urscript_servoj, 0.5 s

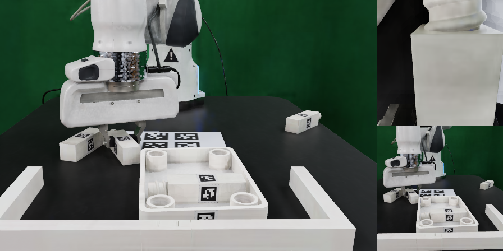R joints -18 23 0 -155 -8 179 16, 367 -106 26, 0 0 -100, -32 95 0, 29. Camera 1019 -65 239, -95 11 -28, 11 99 2
servoj([-0.3112, 0.4100, -0.0024, -2.7032, -0.1419, 3.1214, 0.2763])
rq_move(161)

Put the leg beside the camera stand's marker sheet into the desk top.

servoj([-0.3791, 0.2113, 0.0892, -2.7444, -0.1165, 2.9587, 0.2203])
rq_move(207)
